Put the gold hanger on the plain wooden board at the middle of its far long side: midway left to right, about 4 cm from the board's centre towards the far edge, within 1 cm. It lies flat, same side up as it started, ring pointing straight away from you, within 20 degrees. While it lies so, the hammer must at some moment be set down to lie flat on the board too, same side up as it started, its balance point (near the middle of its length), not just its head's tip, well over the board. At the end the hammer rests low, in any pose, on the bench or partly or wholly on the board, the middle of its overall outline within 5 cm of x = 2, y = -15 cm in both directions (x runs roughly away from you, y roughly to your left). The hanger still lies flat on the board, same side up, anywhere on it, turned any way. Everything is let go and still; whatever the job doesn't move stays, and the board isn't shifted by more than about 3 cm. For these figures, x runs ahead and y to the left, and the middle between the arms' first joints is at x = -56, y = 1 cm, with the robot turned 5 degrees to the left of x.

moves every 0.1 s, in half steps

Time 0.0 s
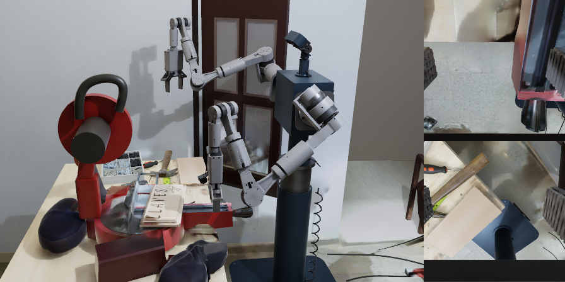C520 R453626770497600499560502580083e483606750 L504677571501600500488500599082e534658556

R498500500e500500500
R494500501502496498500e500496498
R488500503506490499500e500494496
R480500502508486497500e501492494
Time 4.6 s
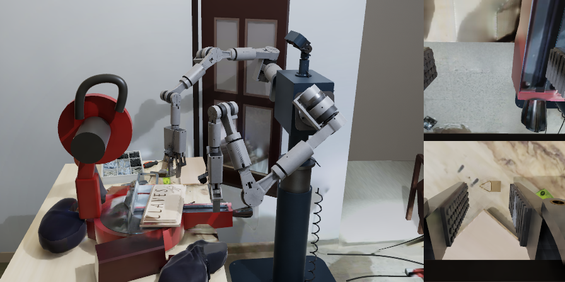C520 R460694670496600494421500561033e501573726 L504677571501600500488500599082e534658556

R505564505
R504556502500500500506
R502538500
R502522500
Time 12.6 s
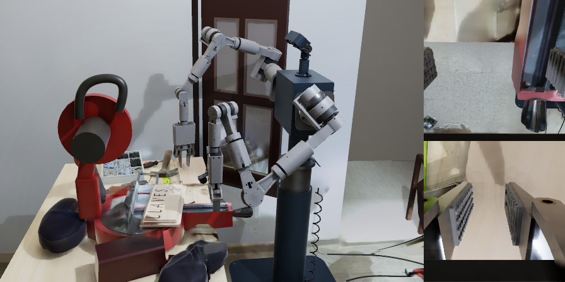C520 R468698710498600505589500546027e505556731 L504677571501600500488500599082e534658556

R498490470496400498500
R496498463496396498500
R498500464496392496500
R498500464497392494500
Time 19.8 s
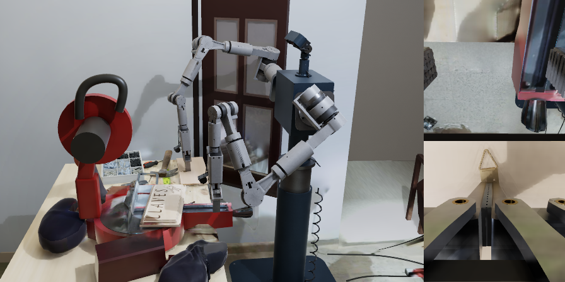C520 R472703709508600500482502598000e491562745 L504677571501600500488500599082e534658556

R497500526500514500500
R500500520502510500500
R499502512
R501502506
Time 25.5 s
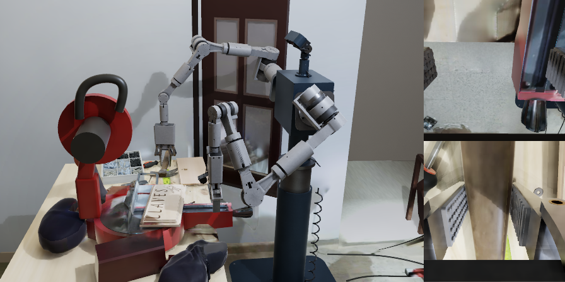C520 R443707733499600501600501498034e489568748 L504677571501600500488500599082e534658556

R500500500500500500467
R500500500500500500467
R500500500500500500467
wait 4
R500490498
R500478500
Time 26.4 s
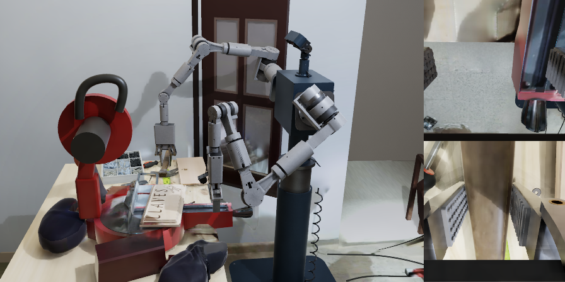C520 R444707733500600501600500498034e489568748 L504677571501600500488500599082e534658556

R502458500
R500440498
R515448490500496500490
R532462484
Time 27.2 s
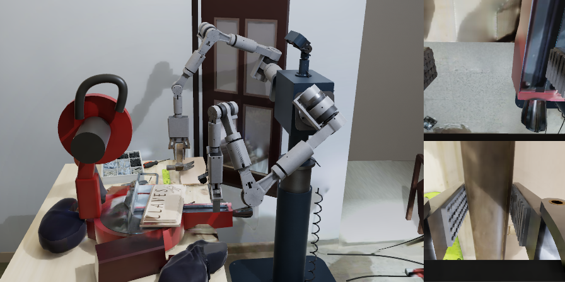C520 R463696725500600501600500507034e500552742 L504677571501600500488500599082e534658556

R589498462500488500490
R589498462500488500490
R572508470500492500490
R553516476500494500490
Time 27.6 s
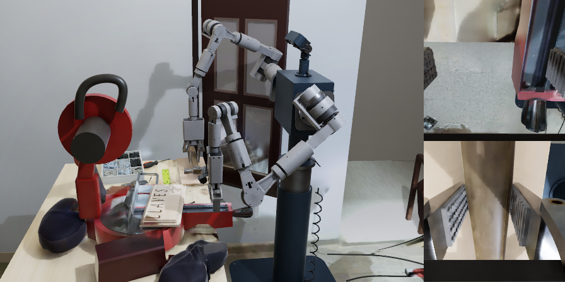C520 R480697718500600501599500514034e506548736 L504677571501600500488500599082e534658556

R530522485
R513526495
R504518498
R502506500
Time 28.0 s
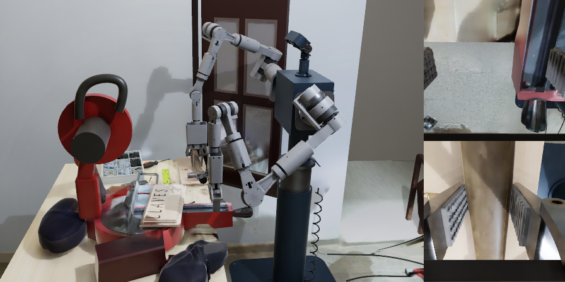C520 R482701717499600501599500515034e506550734 L504677571501600500488500599082e534658556

hold
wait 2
R500506500
R500512500
R500514500
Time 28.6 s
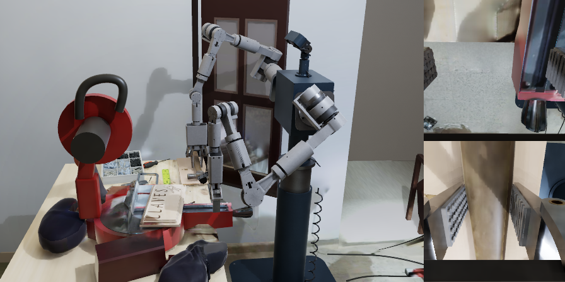C520 R482702717499600501599501514034e505551734 L504677571501600500488500599082e534658556

R500514500
R500508500500498500523
R502502500500498500523
R500500500500500500522
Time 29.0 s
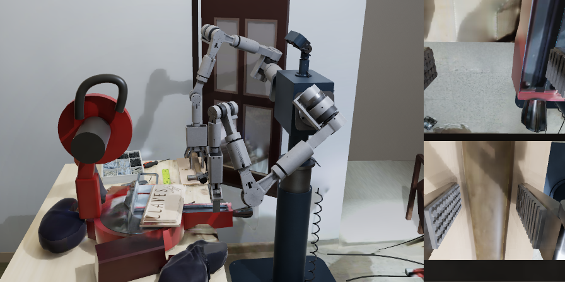C520 R482704717499600501599501515051e505553734 L504677571501600500488500599082e534658556

R500500500500500500509
hold
hold
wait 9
R500500500500500500460
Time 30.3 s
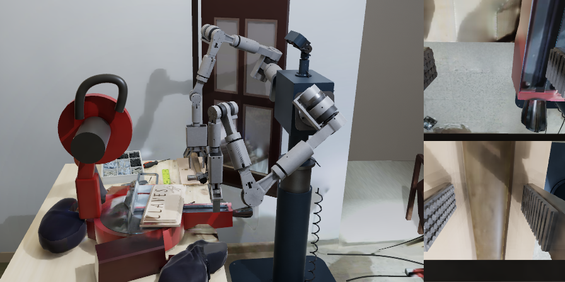C520 R482704717499600501599501515050e505553734 L504677571501600500488500599082e534658556

R500500500500500500460
R500500500500500500460
R500500500500500500467
R500500500500500500467
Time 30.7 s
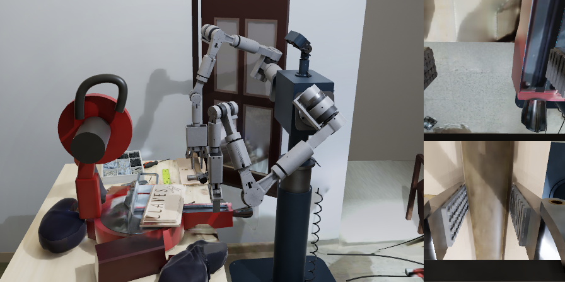C520 R482703717499600501599501515033e505552734 L504677571501600500488500599082e534658556

R500500500500500500467
R500490500
R500478500
R490464501500502500490
R479456504500504500490
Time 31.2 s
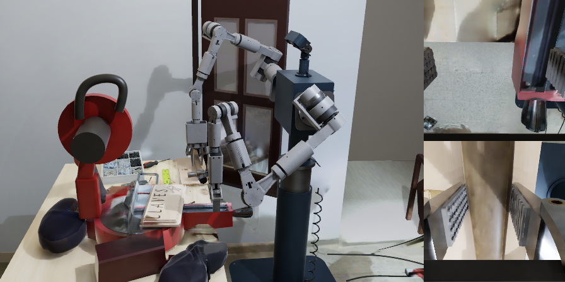C520 R482698717500600501599500515033e506550735 L504677571501600500488500599082e534658556

R452470513500510500490
R429486518500514502490
R413496524500516502490
R408498528500518500490
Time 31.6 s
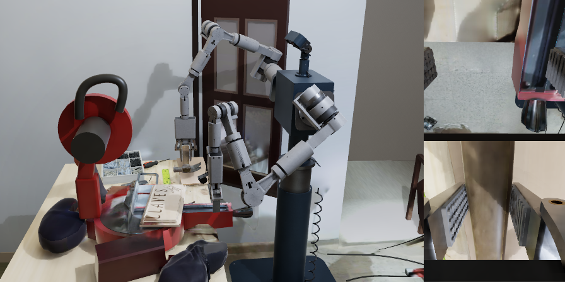C520 R469695721500600501600500506033e504550738 L504677571501600500488500599082e534658556

R404500529500518500490
R406500529500518500490
R419506525500516502490
R429512522500514502490
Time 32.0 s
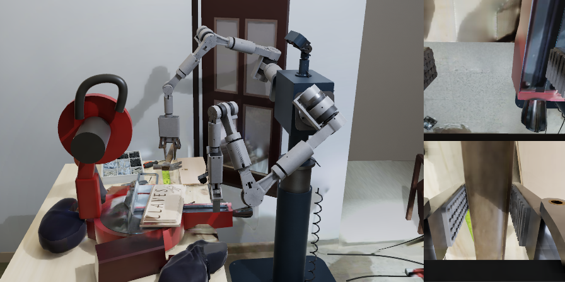C520 R448696727499600501600501492033e496559742 L504677571501600500488500599082e534658556

R456530515500508500490
R477546507
R494542503
R500532502
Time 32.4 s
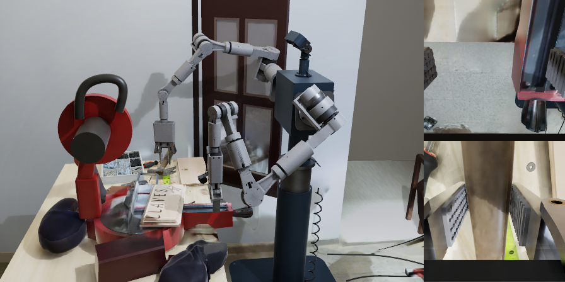C520 R444704729500600501599501489033e492566743 L504677571501600500488500599082e534658556

R500516500
R500504500
hold
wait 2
R498506500
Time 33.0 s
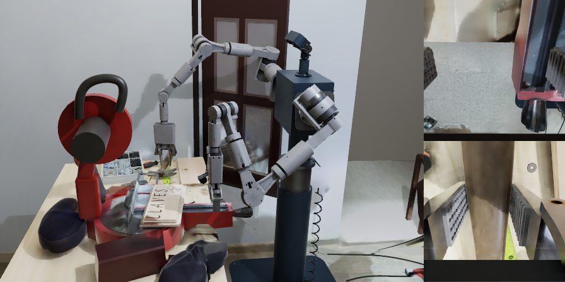C520 R444705729500600501599500489033e491568743 L504677571501600500488500599082e534658556

R500512500
R500514500
R500514500
R500508500500502500519
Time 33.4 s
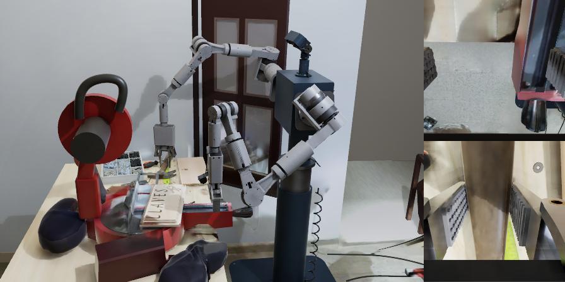C520 R444707728499600501599501490034e491569743 L504677571501600500488500599082e534658556

R500502500500502500519
R500500500500502500518
R500500500500500500508
hold
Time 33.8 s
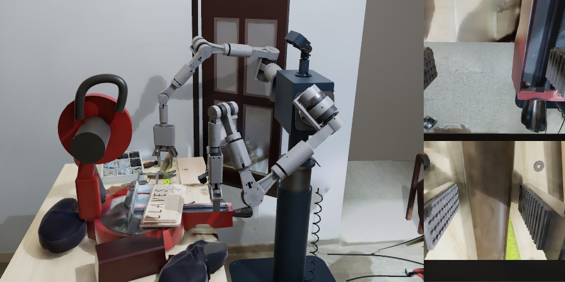C520 R443707728499600501599501489050e491569743 L504677571501600500488500599082e534658556

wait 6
R500488500
R500478500
R498448498
R500424498
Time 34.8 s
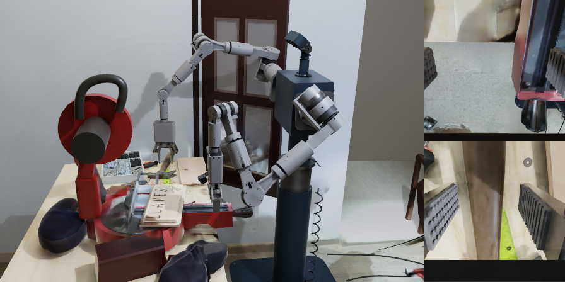C520 R444700728500600501599500489050e492564743 L504677571501600500488500599082e534658556

R498414498
R496414500
R496438500
R498462500
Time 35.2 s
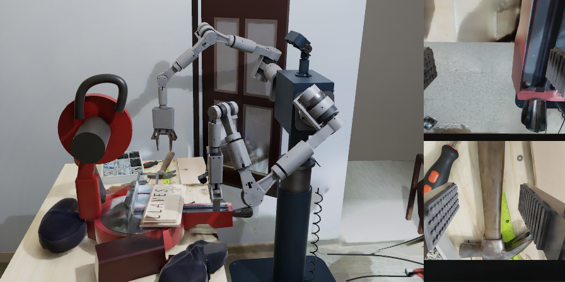C520 R444685727499600500599501489050e497554744 L504677571501600500488500599082e534658556

R500482500
R498494500
hold
hold
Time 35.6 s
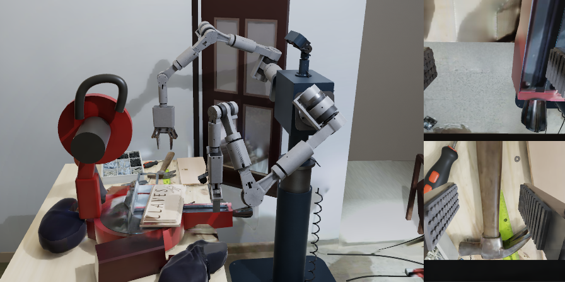C520 R444684727499600501599501489050e497553744 L504677571501600500488500599082e534658556

hold
hold
hold
hold
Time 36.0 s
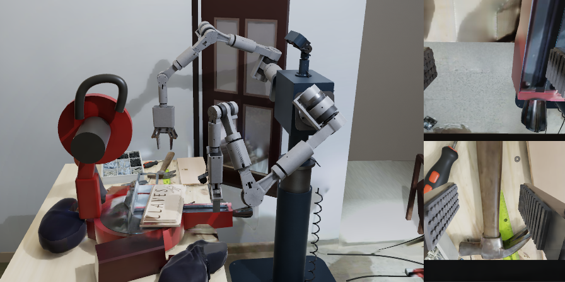C520 R444684727499600501599501489050e497553744 L504677571501600500488500599082e534658556

hold
hold
hold
hold
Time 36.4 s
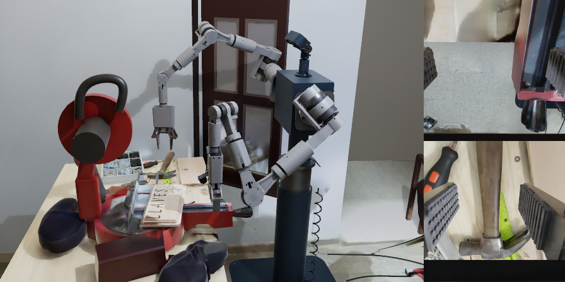C520 R444684727499600501599501489050e497553744 L504677571501600500488500599082e534658556

hold
hold
